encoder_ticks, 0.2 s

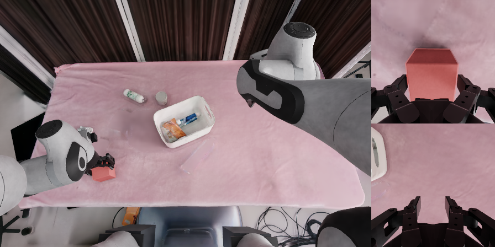R joints -4 4 3 -128 0 132 -71, 533 -265 202, 0 0 -100, 41 -91 0, 40. L joints 8 -3 11 -164 3 151 -46, 294 351 61, -16 -4 -99, 30 -95 -1, 78. Camera 154 -23 866, 40 4 -92, 1 -100 -3
2000,2093,2079,591,2044,3551,1246,40,2135,2010,2179,179,2078,3768,1525,78

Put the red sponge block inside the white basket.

2000,2093,2079,591,2044,3551,1246,40,2132,2019,2180,185,2066,3769,1537,67
